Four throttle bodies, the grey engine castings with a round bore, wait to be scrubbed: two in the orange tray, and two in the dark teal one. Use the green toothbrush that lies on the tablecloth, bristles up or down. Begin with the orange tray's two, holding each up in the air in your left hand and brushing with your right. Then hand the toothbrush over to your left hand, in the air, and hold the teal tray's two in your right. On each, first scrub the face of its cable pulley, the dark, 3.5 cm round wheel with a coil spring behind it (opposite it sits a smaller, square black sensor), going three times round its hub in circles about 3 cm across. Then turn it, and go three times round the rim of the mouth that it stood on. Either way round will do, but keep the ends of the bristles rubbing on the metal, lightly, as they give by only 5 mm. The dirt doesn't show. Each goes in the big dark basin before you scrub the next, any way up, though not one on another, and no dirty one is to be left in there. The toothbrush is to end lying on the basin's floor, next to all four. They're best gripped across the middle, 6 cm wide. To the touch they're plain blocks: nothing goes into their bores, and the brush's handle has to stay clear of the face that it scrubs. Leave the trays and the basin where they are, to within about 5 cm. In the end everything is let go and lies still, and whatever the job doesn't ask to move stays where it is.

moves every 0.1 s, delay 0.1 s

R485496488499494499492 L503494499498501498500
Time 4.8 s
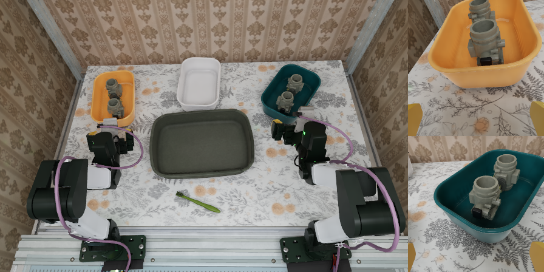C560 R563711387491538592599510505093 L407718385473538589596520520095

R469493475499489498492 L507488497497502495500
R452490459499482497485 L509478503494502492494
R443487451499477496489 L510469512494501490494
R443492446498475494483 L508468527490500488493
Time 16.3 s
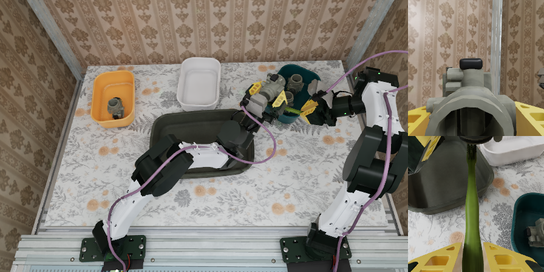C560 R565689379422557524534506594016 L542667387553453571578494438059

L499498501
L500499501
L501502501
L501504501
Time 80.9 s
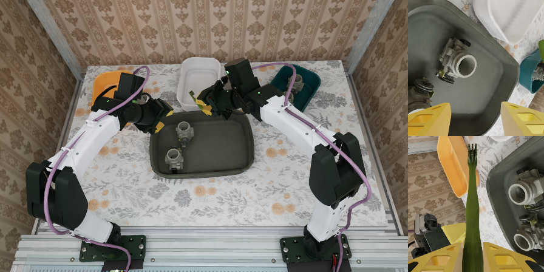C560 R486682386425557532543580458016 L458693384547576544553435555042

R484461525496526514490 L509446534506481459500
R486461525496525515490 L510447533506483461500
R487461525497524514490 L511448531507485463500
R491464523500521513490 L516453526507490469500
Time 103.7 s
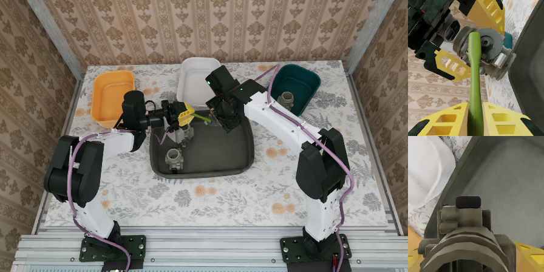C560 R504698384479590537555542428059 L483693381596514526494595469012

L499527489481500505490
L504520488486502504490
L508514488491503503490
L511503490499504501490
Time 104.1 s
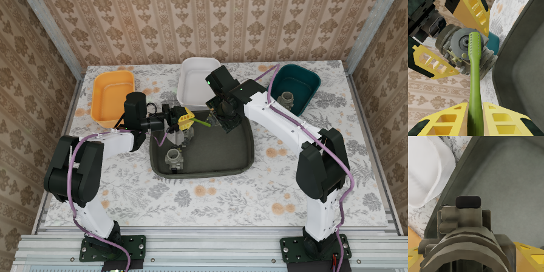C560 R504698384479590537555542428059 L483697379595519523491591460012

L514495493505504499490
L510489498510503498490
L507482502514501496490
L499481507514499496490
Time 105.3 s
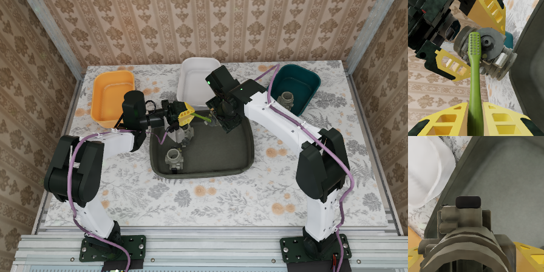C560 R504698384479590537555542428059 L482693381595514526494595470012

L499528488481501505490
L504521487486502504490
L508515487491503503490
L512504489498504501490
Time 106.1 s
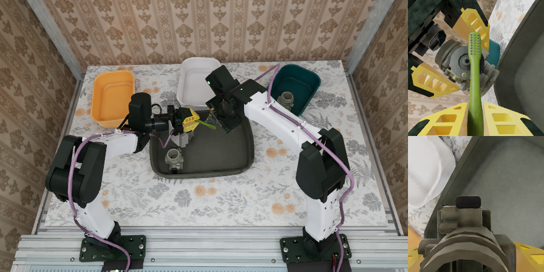C560 R504698384479590537555542428059 L487695377596516521492594466012

L493482510514498496490
L488488511509496498490
L484496511504495499490
L481507510497494501490
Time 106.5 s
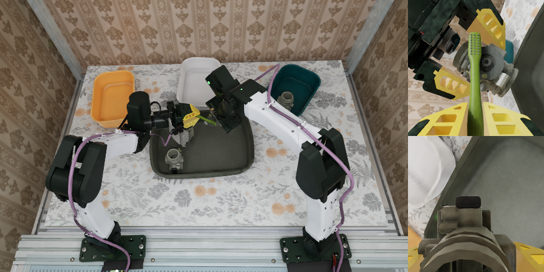C560 R504698384479590537555542428059 L486691380596511524495597475012

L479515508491494503490
L483522503486496504490
L487528497482497505490
L494529491481499505490
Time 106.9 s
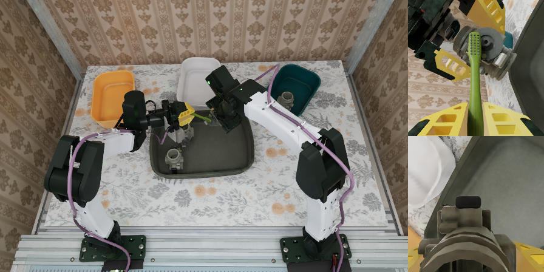C560 R504698384479590537555542428059 L482693381595514526494595470012

L499528487481501505490
L504521486486502504490
L507515487491503503490
L511504489498504501490
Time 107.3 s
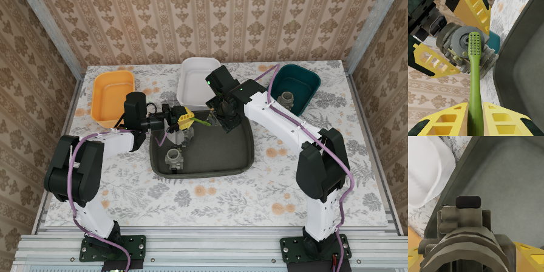C560 R504698384479590537555542428059 L483697379595519524492592461012

L514496491504504499490
L511489496509503498490
L507483501513502497490
L499482506514499496490
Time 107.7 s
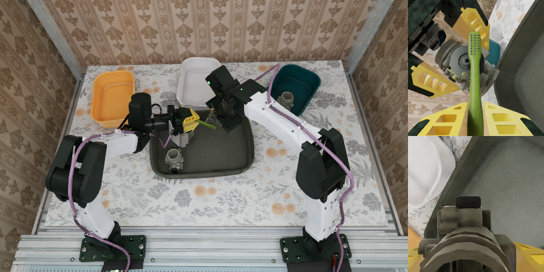C560 R504698384479590537555542428059 L487695377596516521492594466012

L493481510514497496490
L487488511510496498490
L484496511504495499490
L481507510496495502490
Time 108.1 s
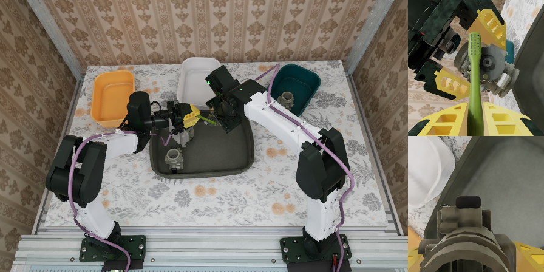C560 R504698384479590537555542428059 L486691379597511523495597476012

L479516508490494503490
L483523502485496504490
L487528497482497505490
L494529492481499505490
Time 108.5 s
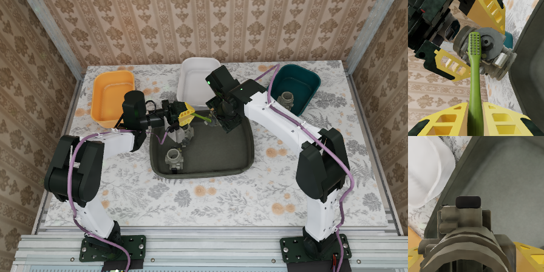C560 R504698384479590537555542428059 L483693381595514526494595470012

L499528488481501505490
R501500499499499501490 L490513479491502503490
R502500499499497502490 L480498471500503500490
R502499496496491506490 L473489463509503499490
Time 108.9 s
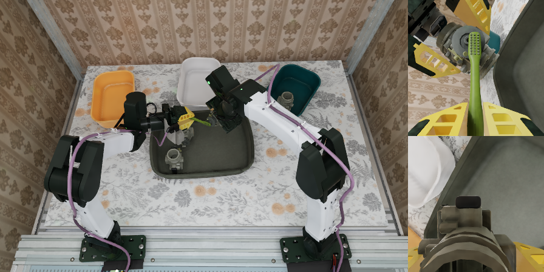C560 R503698384479591537556542428059 L481697379595519525492592461012

R502498492494484510490 L471481458515504497490
R499496485492477515490 L475477457522505497490
R495494477491472519490 L477478456526506497490
R482491465490467523490 L477479455530507497490
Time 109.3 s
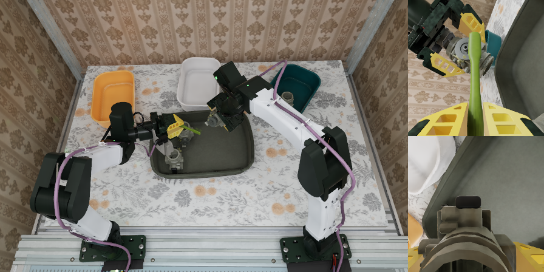C560 R504699383464590525562543434059 L473693368595513528494597475012

R471486456489464526490 L476480454532507498490
R465481450488464528490 L476480453534507499490
R464481447486464529490 L476481451536507501490
R463481445484465530490 L479484454537506503490
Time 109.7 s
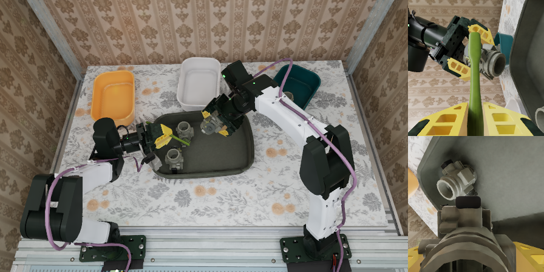C560 R495696373440580501569553450059 L465688358596503529496600504012

R463481446483466531490 L482488457537505504490
R465482451483470529490 L490494467531504505490
R468481453484473527490 L496497476526503505490
R477481462487480521490 L503502487517503504490
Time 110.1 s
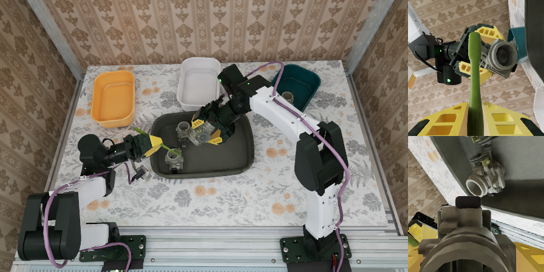C560 R486694363427563475568563462059 L460686350596497527493594534012

R485483470489486517490 L506507494509503502490
R492486478490491512490 L508512498502503501490
R495489483491494509490 L508513500499503501490
R497492485491495507490 L505508498
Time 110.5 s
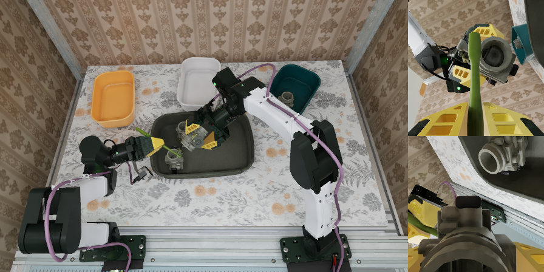C560 R483691359424556467565568466059 L462688350597497524493592538012

R497493486491496506490 L501503498
R497493486491496505490 L500501498
R497493487491496505490
R497494488492496505490 L500501498
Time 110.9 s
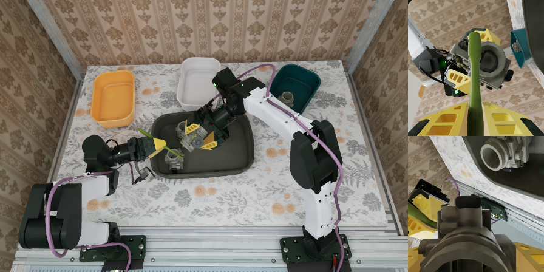C560 R482691358423553464564568465059 L463688350597497524493592539012

R497494491494497504490 L500501498
R498495493496498504490
R499495496498499503490 L500501499
R500497498 L500501499
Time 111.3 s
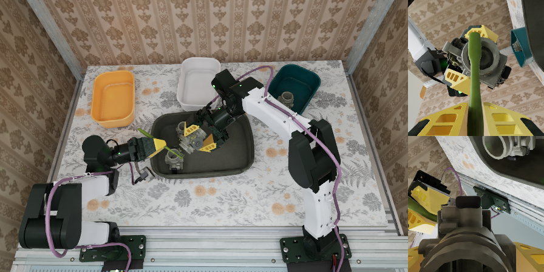C560 R481690356422549460562569463059 L463688350597497524493591540012

L499501499
L499501499
L500502499
L500502499
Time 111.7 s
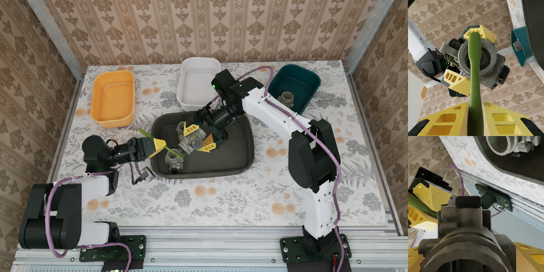C560 R481689356422548460562569463059 L463688350597497523493591541012

L499503499
L500502499
L500502499
L500502499
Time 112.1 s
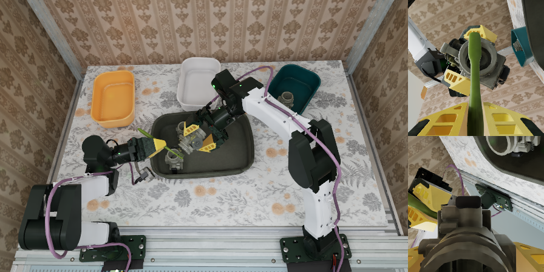C560 R481689356422548460562569463059 L463688350597497523493591541012

L500502499
hold
hold
hold
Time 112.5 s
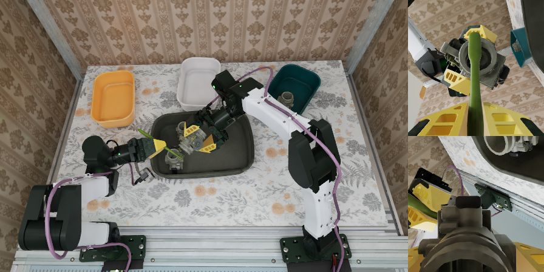C560 R482690355422548459562569463059 L463689350597498524492591540012

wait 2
L503503503498501500490
L507506505496502500490
L511509508495502500490
L513512511494502501490
L511509512495501501490
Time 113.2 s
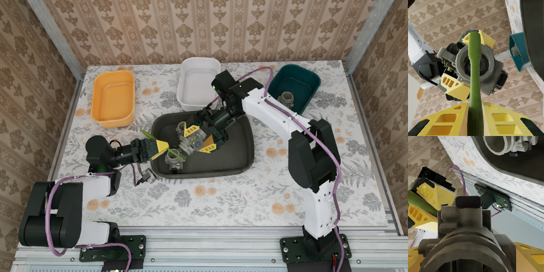C560 R482690355422548459562569463059 L466692350598499521493594534012

L508504513
L505501511
L503500509
L502498508
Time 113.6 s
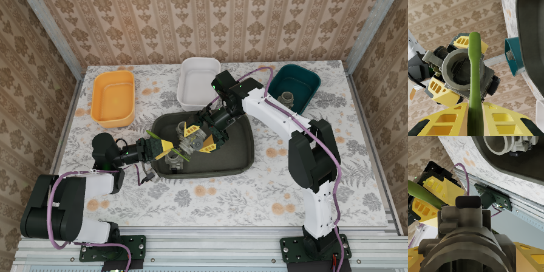C560 R482690355422548459562569463059 L467693351598500521493594532012

L501498507
L501498507
L501498507
L501498505
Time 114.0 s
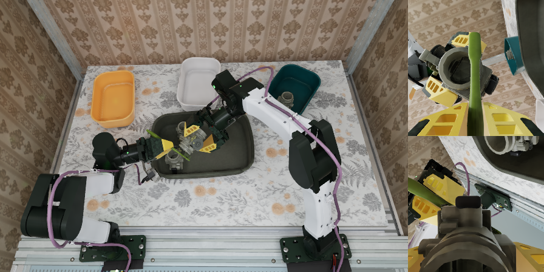C560 R482690355422548460562569463059 L467693352598500522492594532012

L501498502
hold
hold
hold
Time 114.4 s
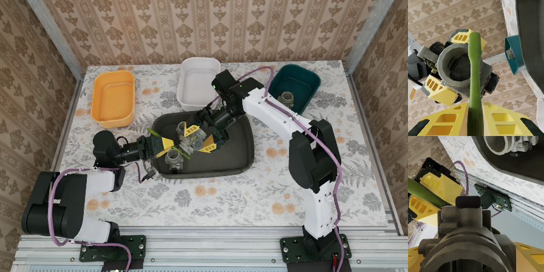C560 R482690355422548460562569463059 L468693352598500521492594533012

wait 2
L503486493506502499490
L505472486512504498490
L500465486515502498490
L493461489517499498490
L486469497514495499490
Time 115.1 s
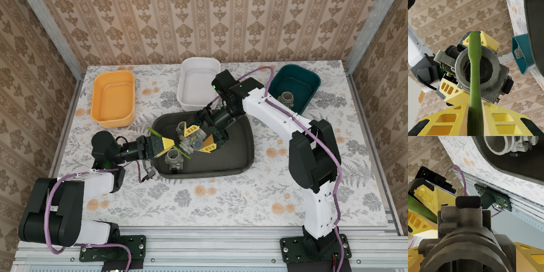C560 R482690355422548460562569463059 L469686350598497519494590543012

L482477503510493499490
L479493511503491500490
L480506516497491500490
L485514516494493500490
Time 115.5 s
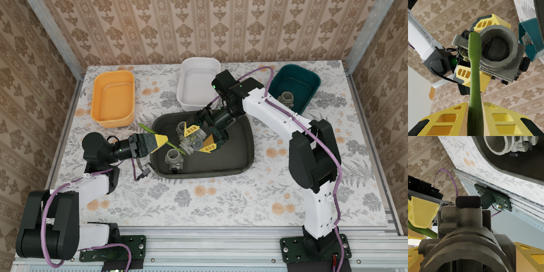C560 R482690355422548460562569463059 L464683352596496526491588547012

L490521515491495500490
L498522510490499500490
L504522505490501500490
L510517499492504500490
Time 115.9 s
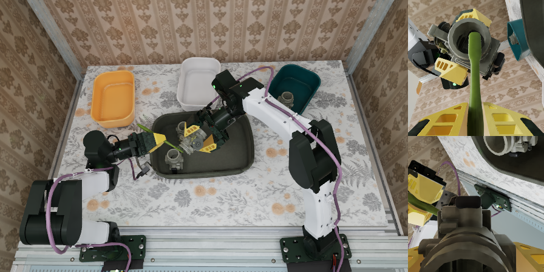C560 R482690355422549460562569463059 L462690355596499528490593536012

L515513495494506500490
L517499488500507500490
L517487485505507499490
L511478485509505499490
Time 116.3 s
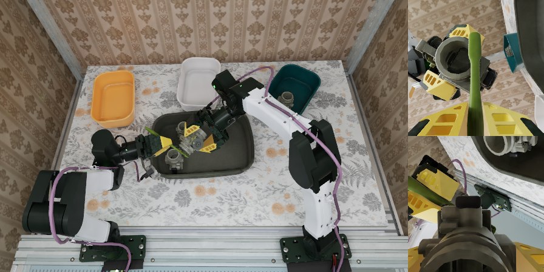C560 R482690355422549460562569463059 L468693353598500520493594533012

L506472486512503498490
L497469490514499498490
L491469494514496498490
L484473499512493499490
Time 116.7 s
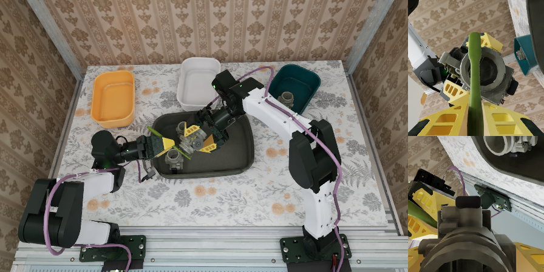C560 R482690355422549460562569463059 L469686349598497518495590543012

L480478504510491499490
L478494512503490500490
L480507517497491500490
L485516516493493500490
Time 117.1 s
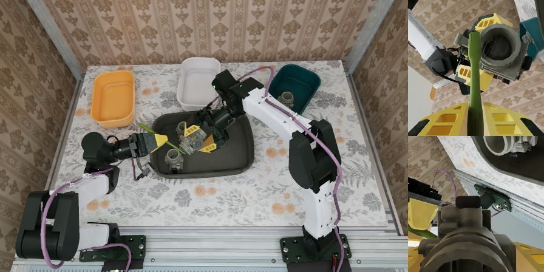C560 R482690355422549460562569463059 L464682352597496526491588547012

L490522515490495500490
L498522509490499500490
L504523505490501500490
L510519499492504500490
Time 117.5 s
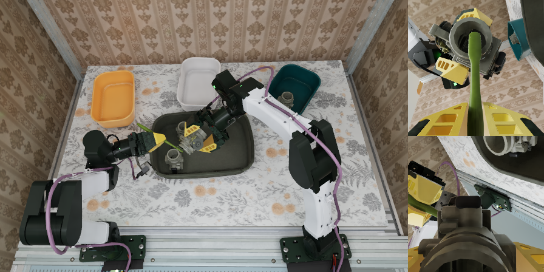C560 R482690355422549460562569463059 L463691355596500527490593535012

L515514495494506500490
L517498488501507500490
L517486484506507499490
L511478485510504499490
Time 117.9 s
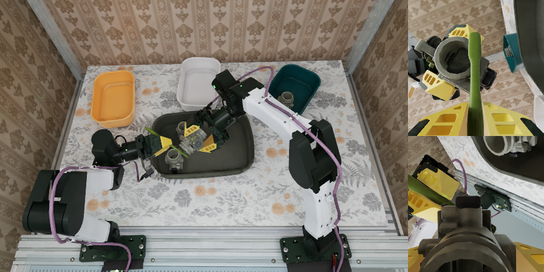C560 R482690355422549460562569463059 L467693353598500520493594533012

L506471485512503498490
L496469490514499498490
L490470494513496498490
L484474500512493499490
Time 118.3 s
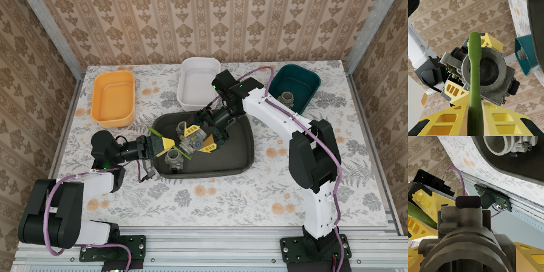C560 R482690355422549460562569463059 L468685349598497518495589544012

L480478504510491499490
L479494511503490500490
L480507516497491500490
L485516516493493500490
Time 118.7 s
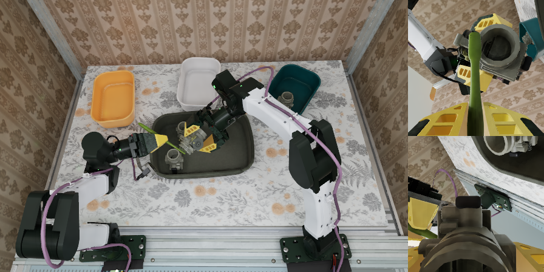C560 R482690355422549460562569463059 L464682352597496525491588548012

L489522515490495500490
L498523509490499500490
L504523505490501500490
L511518499492504500490
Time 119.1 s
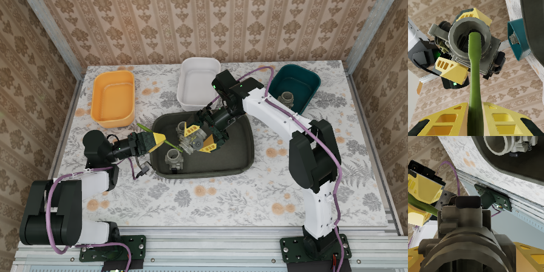C560 R482690355422549460562569463059 L463691355596500527490593535012

L515513494494505500490
L517499488501507500490
L516488485505506499490
L511480486509504499490
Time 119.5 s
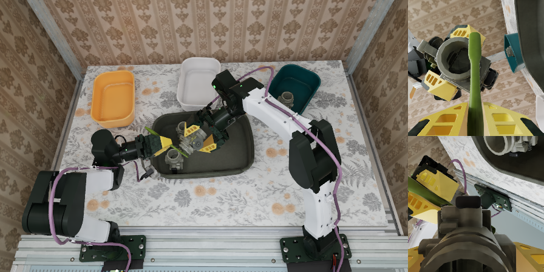C560 R482690355422549460562569463059 L467693352598500520493594533012

L506473486512502498490
L497469491514498498490
L490469495514496498490
L484474500512493499490
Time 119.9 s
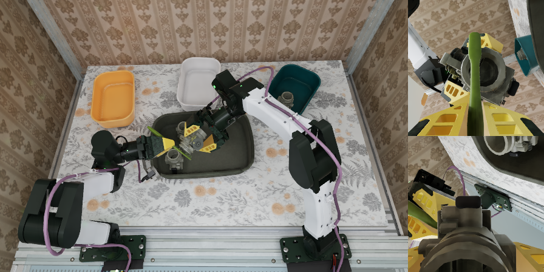C560 R482690355422548460562569463059 L469686349598497517495590543012

L480478505510491499490
L479493511503490500490
L479506516497490500490
R500501502501500498490 L483509497497497500490
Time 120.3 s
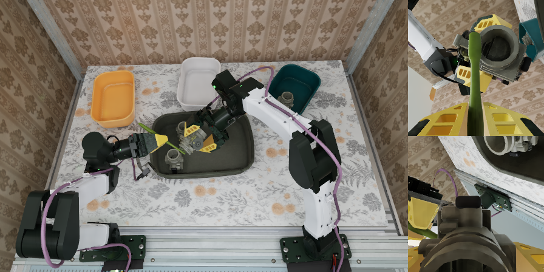C560 R482690355422548460562569463059 L464683352597496525491588547012

R501502503503501497490 L487509477497502500490
R505505510509502492490 L491511473494506499490
R508508517516502488490 L494511475490507499490
R514511527525503481490 L500509489487507498490
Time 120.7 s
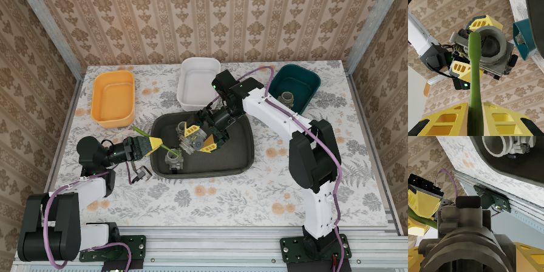C560 R483692357425555463566567466059 L460685349597497525493591541012

R518511535532503477490 L505511498483505498490
R522512541536503473490 L511512506481504498490
R525514543537502470490 L515510512480503498490
R527513544538501468490 L518509516479502498490
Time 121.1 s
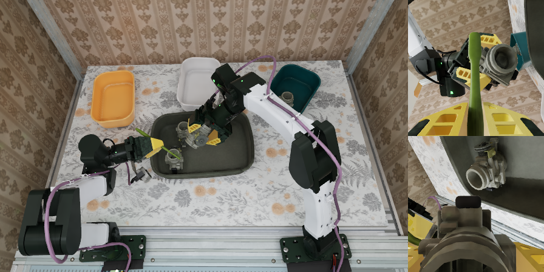C560 R487694364437575480577560479059 L463687350598498520495595530012

R528512546538501467490 L518511519478499499490
R529513549538501466490 L517512519478498500490
R530513552538502464490 L517512519477498500490
R530516555537502463490 L516513519477498500490
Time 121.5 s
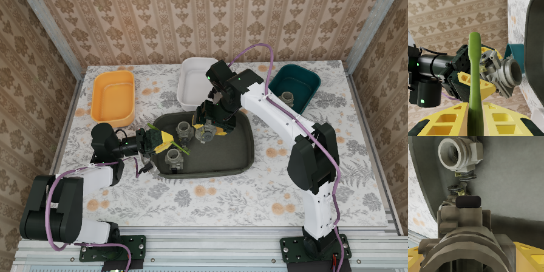C560 R494697373460591504591540495059 L469688355598501517496599514012

R529519559537502463490 L516514518477498501490
R525526557533502467490 L513512515480498501490
R521532555529502471490 L511510512483498501490
R516532545523503477490 L506509507487498501490
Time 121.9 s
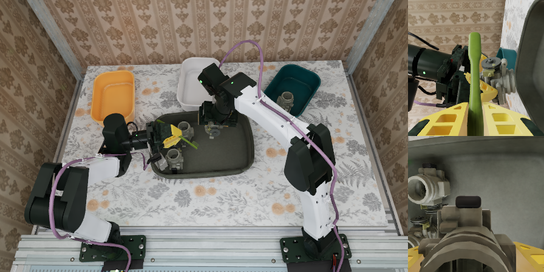C560 R499702381482595526598517504059 L475690360598505517495600497012

R513530536518503482490 L503507504490498500490
R509520530515503486490 L500505502493498500490
R507512527513502489490 L499504501495499500490
R505508525512502490490 L500503500496499500490
